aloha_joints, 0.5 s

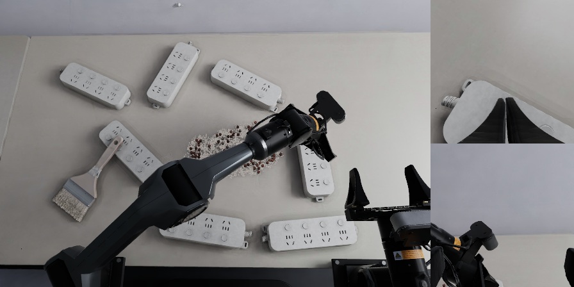R joints 3 1 -1 12 6 -7, 188 -285 250, 100 8 -1, 8 -99 -9, 100. L joints -56 150 -131 -1 37 0, 354 -231 61, 34 -52 -78, -83 -55 0, 0. Camera 3 2 875, 36 3 -93, 1 -100 -3
[-0.979, 2.627, -2.290, -0.015, 0.651, -0.001, 0.00, 0.052, 0.025, -0.023, 0.217, 0.101, -0.131, 1.00]

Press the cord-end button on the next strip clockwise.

[-0.976, 2.681, -2.332, -0.017, 0.670, 0.003, 0.00, 0.052, 0.025, -0.023, 0.217, 0.101, -0.131, 1.00]
